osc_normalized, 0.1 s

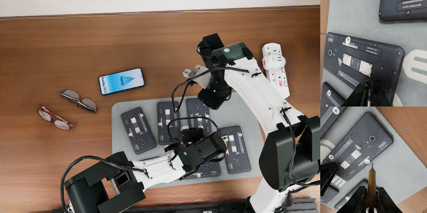R 330 -146 115, -3 -3 -100, 75 -66 0, 10. L 250 -106 24, 59 -27 -76, -81 -18 -56, 0. Camera 35 20 886, 34 0 -94, -3 -100 -1

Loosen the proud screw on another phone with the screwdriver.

[0.001, -0.004, -0.002, -0.007, -0.003, -0.339, 1.00, 0.000, 0.000, 0.000, 0.000, 0.000, 0.000, 1.00]
